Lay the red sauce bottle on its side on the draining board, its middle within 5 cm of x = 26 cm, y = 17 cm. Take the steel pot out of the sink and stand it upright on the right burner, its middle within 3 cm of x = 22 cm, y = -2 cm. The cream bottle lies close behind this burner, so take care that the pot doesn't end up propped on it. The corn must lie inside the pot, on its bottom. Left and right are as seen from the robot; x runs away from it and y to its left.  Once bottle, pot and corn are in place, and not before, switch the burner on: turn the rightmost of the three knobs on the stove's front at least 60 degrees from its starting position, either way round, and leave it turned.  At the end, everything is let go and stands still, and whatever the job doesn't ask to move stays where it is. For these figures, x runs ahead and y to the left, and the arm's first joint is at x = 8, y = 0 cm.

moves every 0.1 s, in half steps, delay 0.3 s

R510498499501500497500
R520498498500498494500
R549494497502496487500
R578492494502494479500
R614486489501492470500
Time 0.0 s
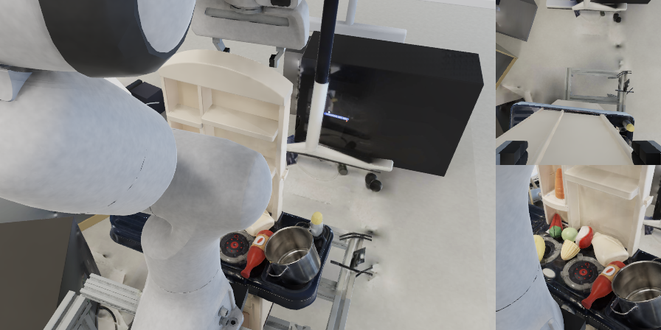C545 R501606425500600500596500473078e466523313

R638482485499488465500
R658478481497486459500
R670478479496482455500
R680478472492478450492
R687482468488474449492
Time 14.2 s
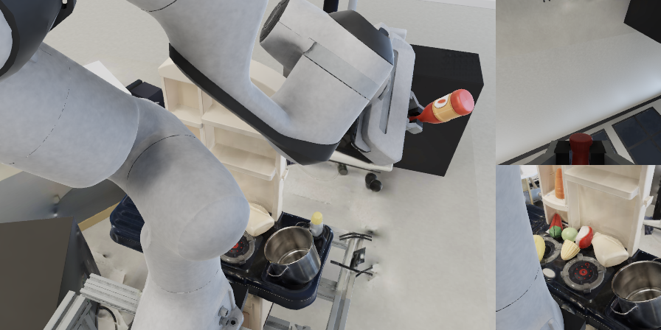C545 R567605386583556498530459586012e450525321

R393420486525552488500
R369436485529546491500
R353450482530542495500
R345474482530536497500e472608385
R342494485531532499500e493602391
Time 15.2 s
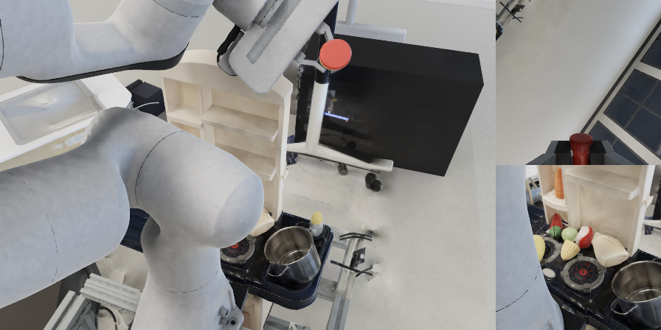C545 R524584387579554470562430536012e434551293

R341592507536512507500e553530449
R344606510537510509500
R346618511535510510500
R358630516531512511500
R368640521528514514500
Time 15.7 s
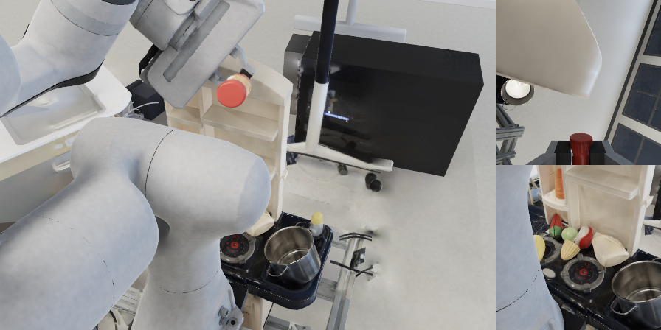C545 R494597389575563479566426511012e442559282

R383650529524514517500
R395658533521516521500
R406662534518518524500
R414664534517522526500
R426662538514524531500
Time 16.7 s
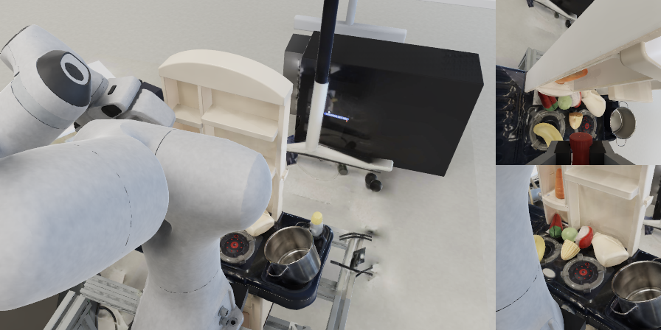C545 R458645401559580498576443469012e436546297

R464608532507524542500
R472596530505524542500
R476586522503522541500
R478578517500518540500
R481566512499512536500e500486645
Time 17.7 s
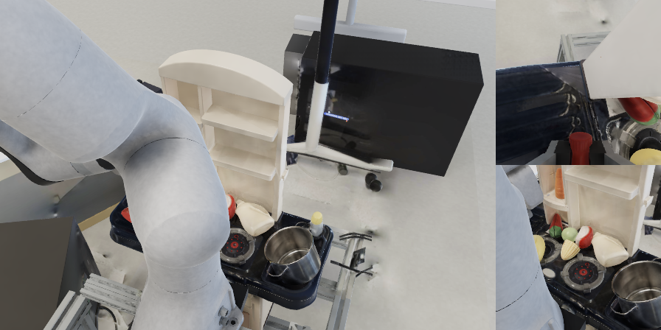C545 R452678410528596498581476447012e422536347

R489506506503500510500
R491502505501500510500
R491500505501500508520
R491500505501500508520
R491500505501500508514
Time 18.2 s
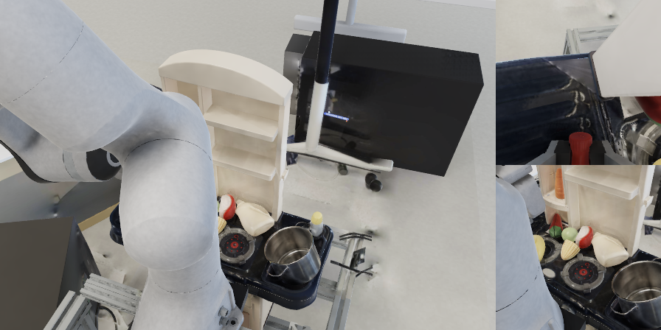C545 R452681410524597499582479447012e421537353

R493498504501500508500
R495498504500498506500
R499498503
hold
hold
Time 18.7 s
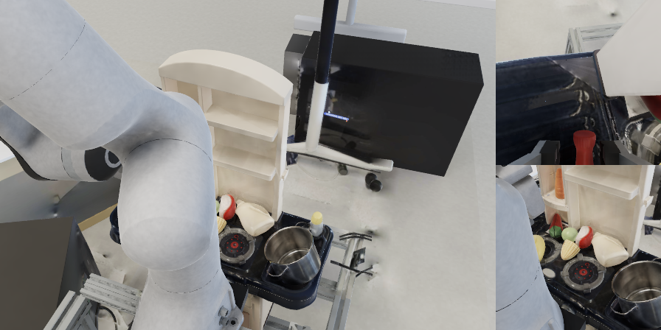C545 R451681411522598500583482447030e422537354

hold
hold
hold
hold
hold
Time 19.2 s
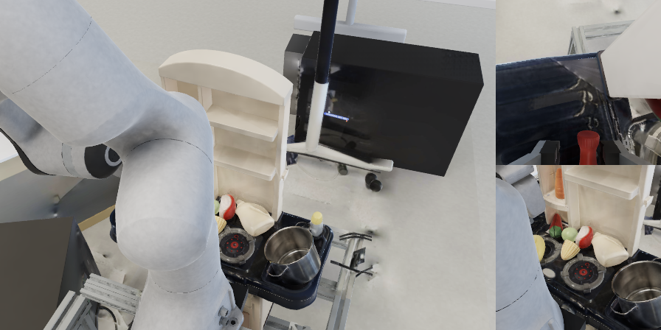C545 R450681411520598500583483447030e423536356

hold
hold
hold
hold
hold
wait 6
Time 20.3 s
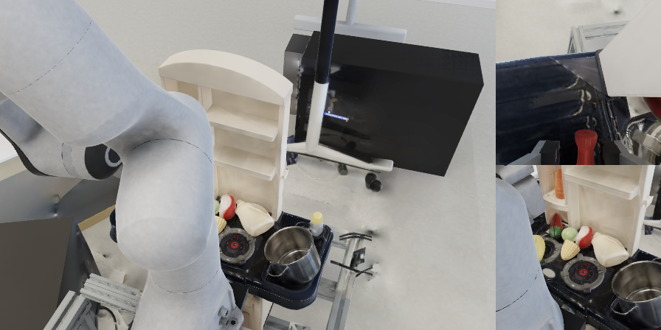C545 R450681410520598500583483448030e423536356

hold
hold
hold
R497498503
R497498503
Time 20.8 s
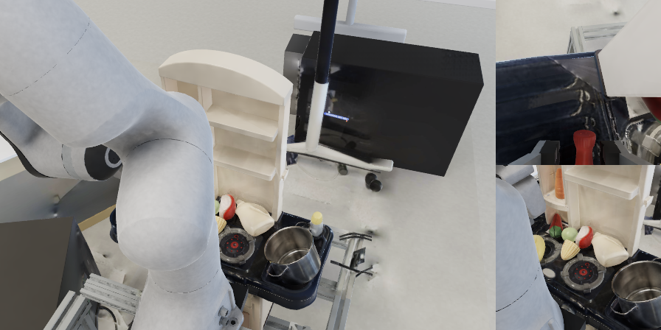C545 R451681410521598500583482448030e423536355

R496498501501502504500
R496498499500500506500
R496494499502500508500
R494492500506496511500
R490484501511496513500
R485480500515496514500
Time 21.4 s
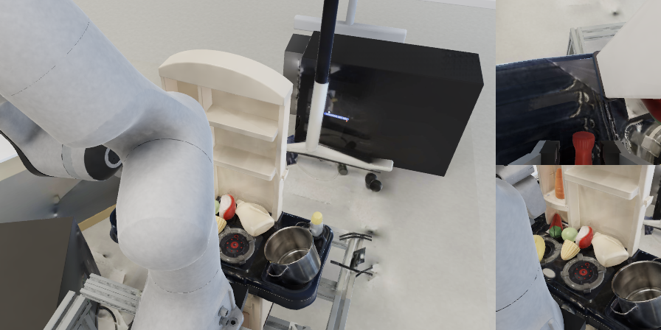C545 R451681411520598501583483447030e423536355

R487472500516500516500
R491466499516504516500
R491456499518504517500
R489446499521504519500e562454491
R496440487519500513510
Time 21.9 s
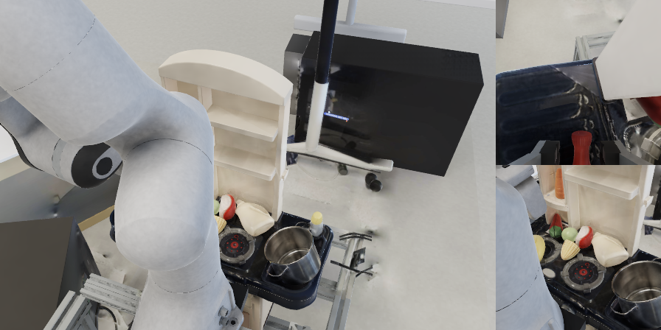C545 R451678411517598511584492446030e425535355

R502438474517496507510
R535438453515496487514
R569440434512498471508
R595456423504500461505
R605470422499502456500
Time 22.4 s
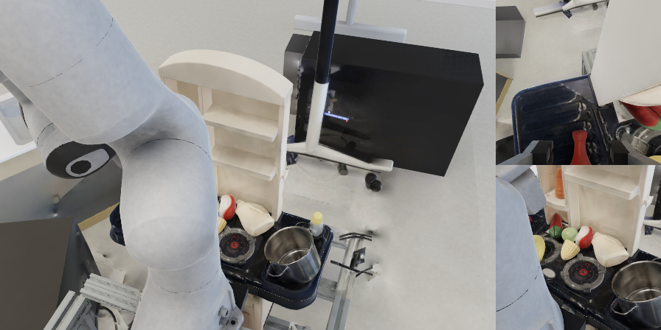C545 R453668410515596526583502444042e430530352

R605492427490506463500
R602508432483508468500
R592524446478508478500
R585532456478508484500
R562534472481506492500
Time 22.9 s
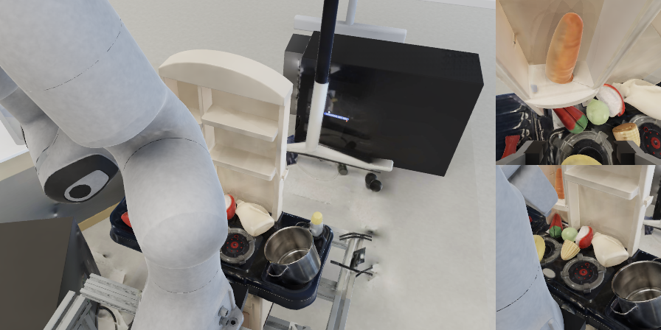C545 R470663397539588527580483442048e430530348

R544532480484504497500
R525524486489500497500
R513516489491498499500
R506512492494498500500
R502510493494498502500
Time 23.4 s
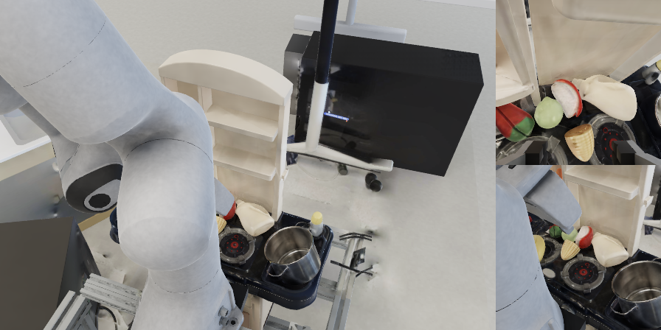C545 R482667392546587517576472441048e426533353

R500510494494500502500
R500510494494500502500e497506518
R503508495
R502506499
R500504506
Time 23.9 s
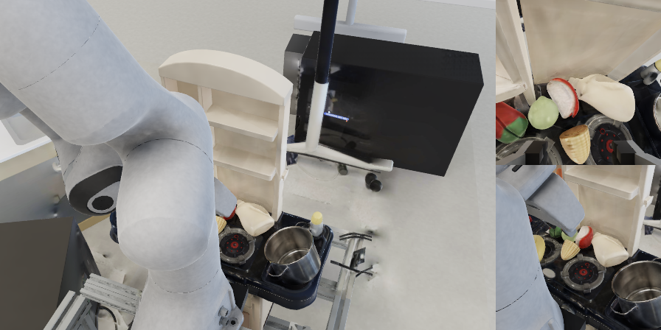C545 R482667391546587516576471442048e424535353

R497502505
R497502505
hold
hold
hold
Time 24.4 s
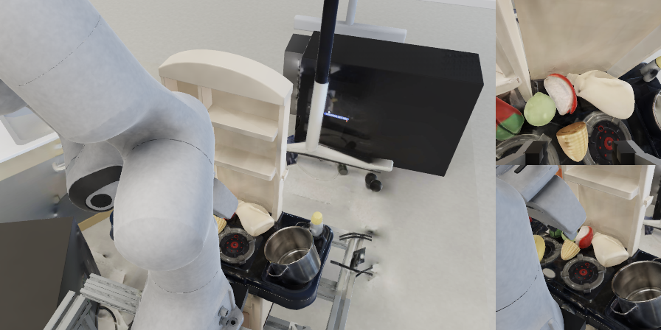C545 R482668391545588514576470442048e424535355

hold
hold
hold
R502504499499498503500
R504510499497496503500
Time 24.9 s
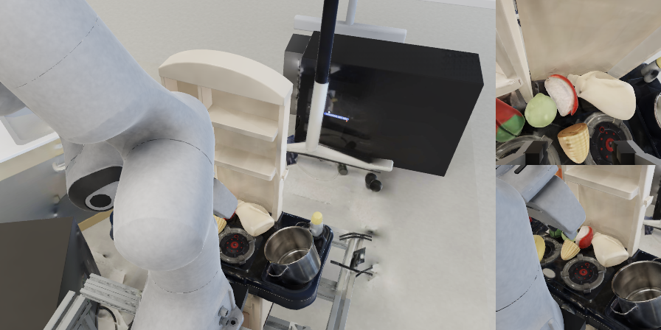C545 R482668391546588515576470442048e423536355

R513520500491494505500
R521526500489492506500
R523534501487492511500
R524536503484492516500e478526524
R521532506485492519500e491516532
R518528505486494521500
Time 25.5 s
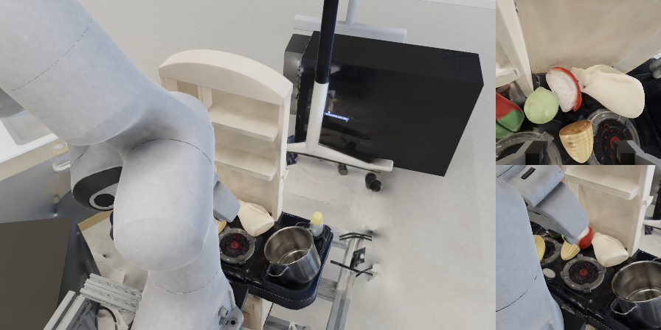C545 R483673390540591511579472445048e421538356

R511524503490496520500
R506524500491496518500
R506518498495496510500
R508514499497498503500e490514516
R508508499e494510513
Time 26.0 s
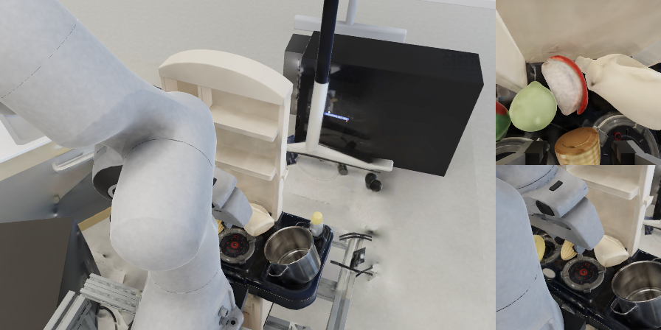C545 R485679391528596507584479450048e418541360

R506504498
R503504497
R500500500500500500500
hold
hold
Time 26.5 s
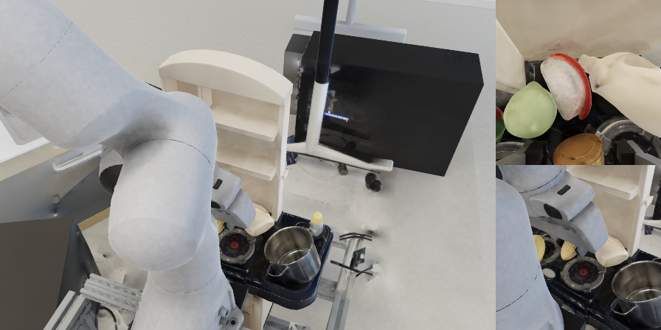C545 R485680392526596507585480451048e417543361

hold
R500500500500500500495
R500500500500500500495
R503498497500502500495
R507498496499502498495
R507498496499502498495
R505498496499502498495
R503496495499502498495
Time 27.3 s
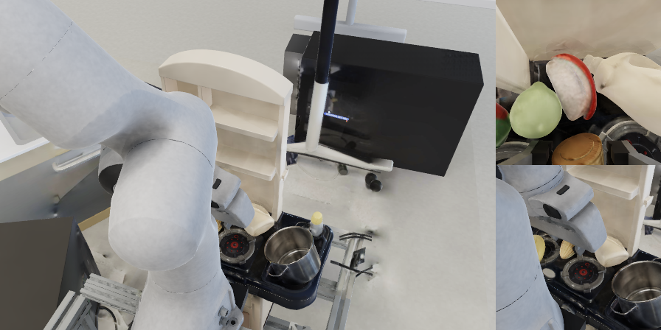C545 R485680392526596507585481452035e417543361

R503496495499502498495
R503496495500502500495
R503498495500502500495
R501498496500502500495
R501498496500500500508
